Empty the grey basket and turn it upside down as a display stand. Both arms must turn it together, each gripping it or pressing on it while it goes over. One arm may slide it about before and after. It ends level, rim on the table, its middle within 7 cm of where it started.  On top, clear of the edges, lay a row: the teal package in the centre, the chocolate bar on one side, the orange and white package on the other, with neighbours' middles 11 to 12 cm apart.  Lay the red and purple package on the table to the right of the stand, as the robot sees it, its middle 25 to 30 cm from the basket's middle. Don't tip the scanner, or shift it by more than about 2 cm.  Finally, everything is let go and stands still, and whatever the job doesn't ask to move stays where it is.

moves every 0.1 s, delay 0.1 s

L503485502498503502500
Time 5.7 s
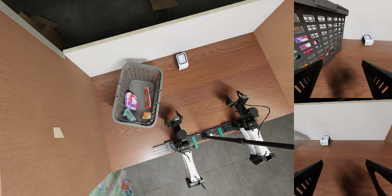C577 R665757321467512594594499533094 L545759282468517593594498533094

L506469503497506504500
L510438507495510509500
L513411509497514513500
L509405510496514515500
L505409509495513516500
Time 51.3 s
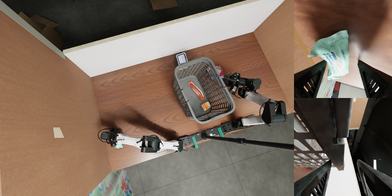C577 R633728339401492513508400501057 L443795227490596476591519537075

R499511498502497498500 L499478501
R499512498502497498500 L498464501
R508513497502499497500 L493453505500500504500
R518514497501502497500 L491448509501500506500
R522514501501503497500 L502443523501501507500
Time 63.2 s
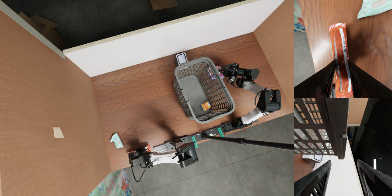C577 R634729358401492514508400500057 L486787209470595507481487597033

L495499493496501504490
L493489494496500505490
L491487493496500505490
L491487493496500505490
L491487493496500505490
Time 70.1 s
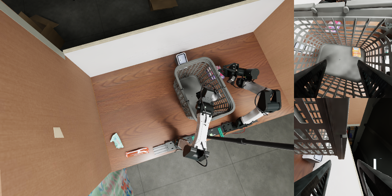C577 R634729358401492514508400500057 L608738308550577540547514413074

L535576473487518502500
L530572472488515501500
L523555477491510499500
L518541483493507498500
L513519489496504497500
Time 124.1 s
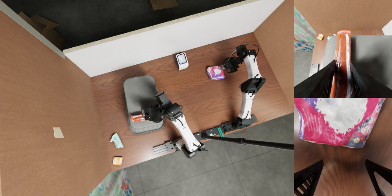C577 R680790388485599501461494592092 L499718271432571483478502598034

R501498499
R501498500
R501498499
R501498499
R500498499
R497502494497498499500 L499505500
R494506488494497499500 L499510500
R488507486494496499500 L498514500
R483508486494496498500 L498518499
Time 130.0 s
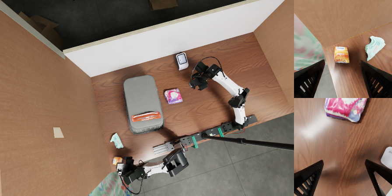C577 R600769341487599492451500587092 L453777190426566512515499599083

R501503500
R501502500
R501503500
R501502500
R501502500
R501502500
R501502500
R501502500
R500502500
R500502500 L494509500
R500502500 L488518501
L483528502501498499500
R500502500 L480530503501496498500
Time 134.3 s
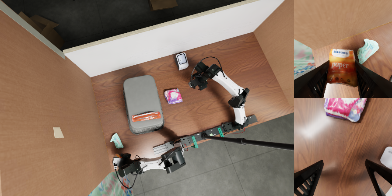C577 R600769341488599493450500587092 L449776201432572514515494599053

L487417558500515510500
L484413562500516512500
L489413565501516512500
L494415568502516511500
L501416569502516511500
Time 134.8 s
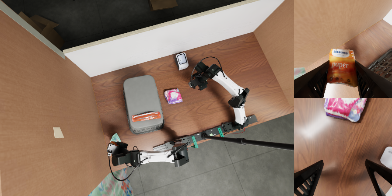C577 R600769341488599493450500587092 L444751224433569527533496594053

L503416570503516512500
L509424570504516511500
L514433570504516509500
L522449572504517506500
L526461576503519504500
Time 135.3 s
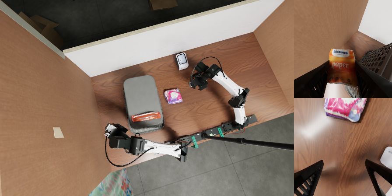C577 R600769341488599493450500587092 L446719257434560546557500582053

L533476579501521501500
L538484581500523499500
L545491580499524499500
L548495579499525500500
L552502577498526500500
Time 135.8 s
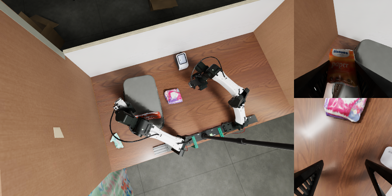C577 R600769341488599493450500587092 L462709292451560564579499561053

L553508577497527500500
L549517570496526500500
L545522563496524499500
L534523545496518499500
L525519532497514499500
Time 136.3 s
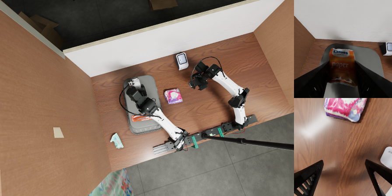C577 R600769341488599493450500587092 L483716323476565573595499532053

L514508516499509500500
L506501507500506501500
L503497502501504502500
L502497501501504501500
L502498501501503501500
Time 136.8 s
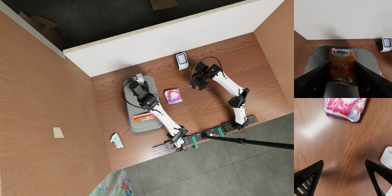C577 R600769341488599493450500587092 L487720328482567572597498525053

L502498501501503501500
L502499501
L501499501
hold
hold
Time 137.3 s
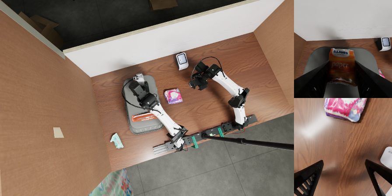C577 R600769341488599493450500587092 L488719329484567573597499522053

hold
hold
L499505499
L499510499500501500500
L501516497
L503517495498502499500
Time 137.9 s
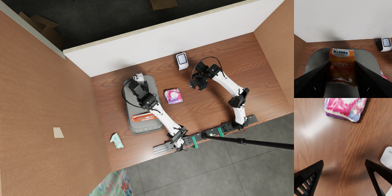C577 R600769341488599493450500587092 L487721330484565574598500521053

L503510494
L503504493
L503498493
L503496491
L503496491
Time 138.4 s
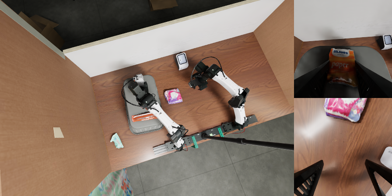C577 R600769341488599493450500587092 L487726331486566574598499519053

L503496491
L503496492
L503496491
L502496493
L501496495
L501497497
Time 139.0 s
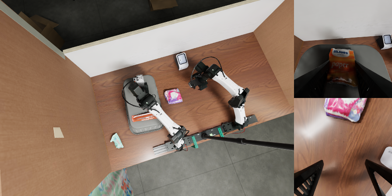C577 R600769341488599493450500587092 L488725329486566573598499519053

hold
hold
hold
hold
L499501500500500500539
L500501500500500500539
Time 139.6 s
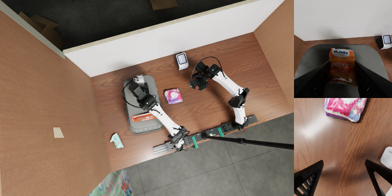C577 R600769341488599493450500587092 L488725329486566573598499520062

L500501500500500500520
hold
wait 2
L500496501
L500493501
L500480501
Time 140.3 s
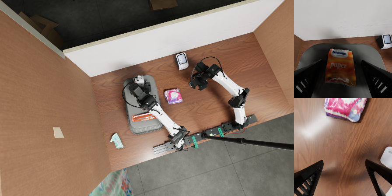C577 R600769341488599493450500587092 L488725328486567573598499520091

L498465502
L493465506503500502500
L491483509
L489499507500499499500
L488501504
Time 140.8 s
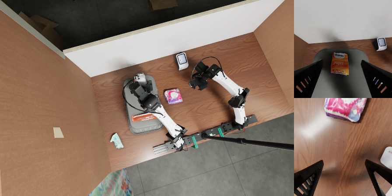C577 R600769341488599493450500587092 L490711327485565575598500520091

L483494492501497499500
L477486483503496500500
L464488465503494500500
L455491453503493501500
L447501439502491501500
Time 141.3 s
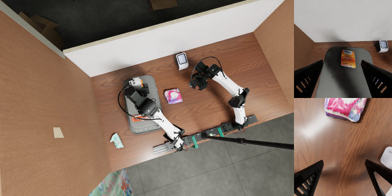C577 R600769341488599493450500587092 L481705316479563575596500527091

L446503432502491502500
L451506426502491503500
L455506425502492504500
L461511426502494505496
L463517428501495505500
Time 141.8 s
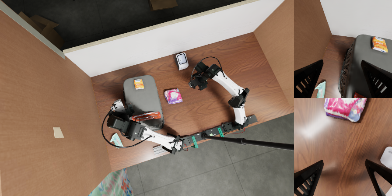C577 R600769341488599493450500587092 L457708283463562569589501546090

L471528436500497503500
L476535444499499502500
L484547451498501500500
L488556453498503498500
L495568453498504497500
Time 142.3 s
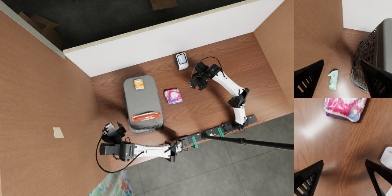C577 R600770341488599493450500587092 L445723254456563564584503555088

L497576454499504497500
L502584456500504496500
L504585457500505496500
L505585461501505497500
L504587464502505497500
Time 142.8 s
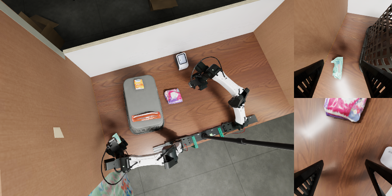C577 R600770341488599493450500587092 L445752232458566562583501555088

L505573474503504497500
L504557482503504498500
L502534494503504499500
L501521501503503499500
L500516504503503498500
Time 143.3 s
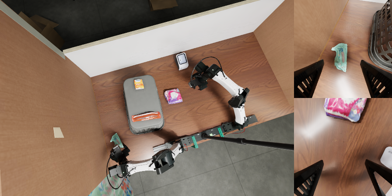C577 R600770341488599493450500587092 L447772221460567563584501554088

L501515504503502498500
L501515504503502497500
L501515504504501497500
L500514503503501497500
L500508502
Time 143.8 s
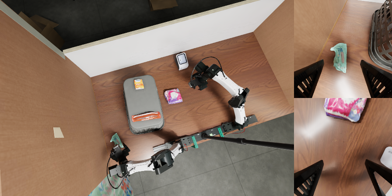C577 R600770341488599493450500587092 L447775221461566564585499552088

L500503501
hold
hold
hold
L495511504
L490522508
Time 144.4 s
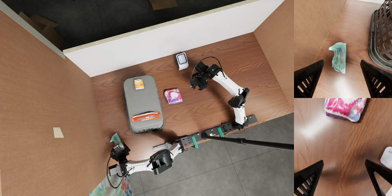C577 R600770341488599493450500587092 L447777222462565565586498552088

L488534512
L490540516501500495500
L492539517501499495500
L493535514501499496500
L496526511500498495500
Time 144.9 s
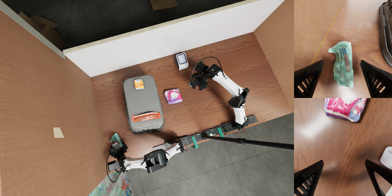C577 R600770341488599493450500587092 L441789225461564566586502550088

L499522509500498495500
L500513506500498496495
L501509503499498496495
L502507502499498497492
L502506501499498497492
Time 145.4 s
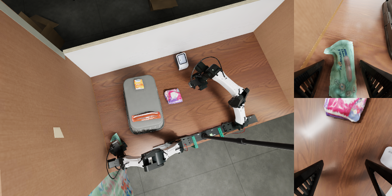C577 R600770341488599493450500587092 L440794227461564567586500550082

L502507502499498497492
L502506501499498497492
L501505501499499497492
L501503500499499498492
L500502500499499499492
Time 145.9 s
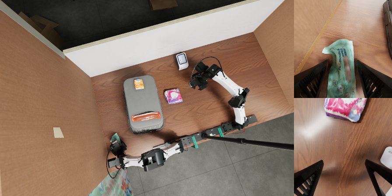C577 R600770341488599493450500587092 L440795228462565566586498551067

L500501500499500499492
L500500500500500500492
L500499500500500500492
L500499500500500500492
L500499500500500500492
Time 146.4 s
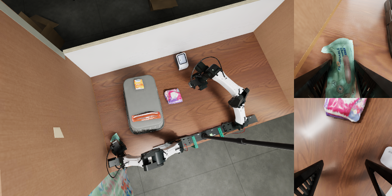C577 R600770341488599493450500587092 L440795228462566565585498552053

L500499500500500500492
L500499500500500500492
L500499500500500500492
L500499500500500500495
L500499500500500501495
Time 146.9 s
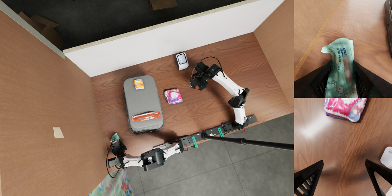C577 R600770341488599493450500587092 L440795228462566565585498552048

L500485502500500500506
L501470504499499500500
L502444513497496499500
L500418522493494501500
L493396531492489504500
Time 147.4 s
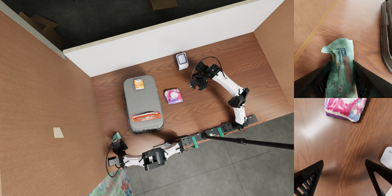C577 R600770341488599493450500587092 L444792231468570564584490553048

L487388534492484507500
L481389533494478507500
L480392532495473506500
L482394532498468506500
L486393533500464508500
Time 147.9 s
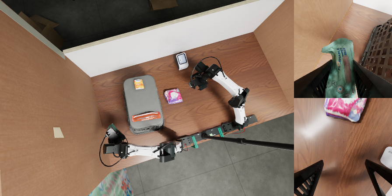C577 R600770341488599493450500587092 L441756249457575551574497567048

L497397533503463510500
L505399533505462511500
L518408531507463511500
L524413530508464512500
L534424527508466511500
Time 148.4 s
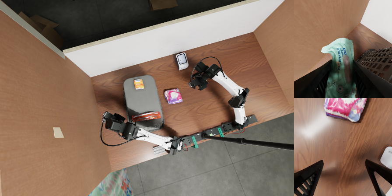C577 R600770341488599493450500587092 L444728271440573532547500588048

L538430525509468512500
L546442522509469511500
L551450519508470510500
L560462519507471510500
L565470521507471511500
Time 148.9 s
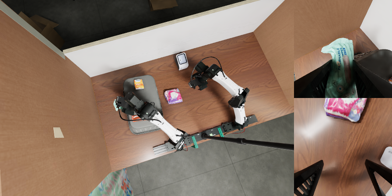C577 R600770341488599493450500587092 L465717290433573515522500598048

L561483517505473511500
L551490514505475512500
L531494509504479512500
L517500506502482511500
L503496501503487510500
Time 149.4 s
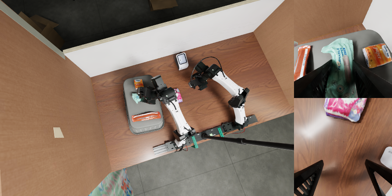C577 R600770341488599493450500587092 L492719302430571499503505600048

L495488497504490510500
L493484494504493509500
L493485494503495507500
L494486495502497507500
L495486496501497506500
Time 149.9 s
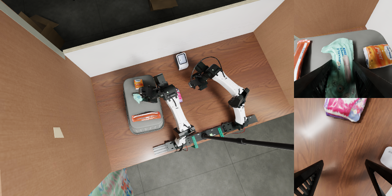C577 R600770341488599493450500587092 L493721302428569494495503600048

L496488496501498505500
L497490497501498504500
L498494498
L499495499
L500496500
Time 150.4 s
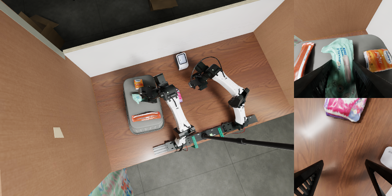C577 R600770341488599493450500587092 L492718301425565492492503600048

L501497500
hold
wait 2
L500505501
L499510501500501499500
L499514502
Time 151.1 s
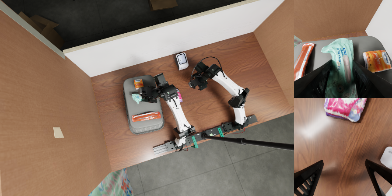C577 R600770341488599493450500587092 L492718302424564493492501600048

L500518499498502498500
L501513497
L503510495
L503505495
L503503496
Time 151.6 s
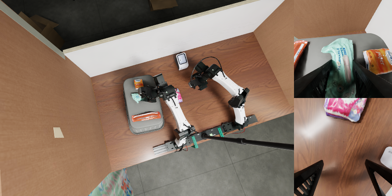C577 R600770341488599493450500587092 L491722303424564493492501600048

L502503496
L502503497
L502503497
L503503497
L502502497
L501502498
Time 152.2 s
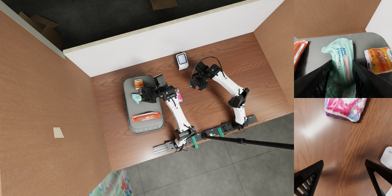C577 R600770341488599493450500587092 L491723303424565493493502600048

L501501499
L500502500
hold
hold
L499501499500499500540
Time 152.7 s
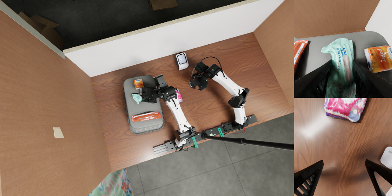C577 R600770341488599493450500587092 L492723302424565494494502600048

L499501499500499500540
L499501499500499500521
hold
hold
hold
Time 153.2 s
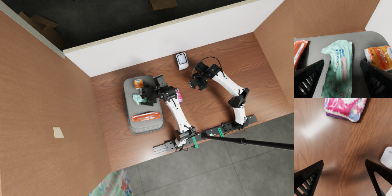C577 R600770341488599493450500587092 L492723302425565494494502600087

L500498500
L500494500
L499481501
L498468504
L504464510503503503500
L511468513503505504500
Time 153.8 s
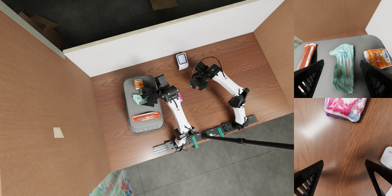C577 R600770341488599493450500587092 L493715300425565494494502600087

L538480520501514501500
L562489527499522500500
L581494529497528498500
L587491524498530498500
L586491521499530498500
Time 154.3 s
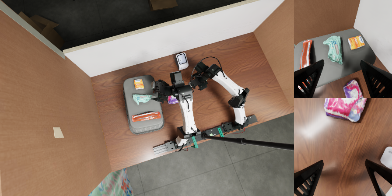C577 R600770341488599493450500587092 L513707309425565513517501598087

L584495520498530498500
L568499517497525498500
L553501513497520498500
L530502507497512498500
L515501503498507499500
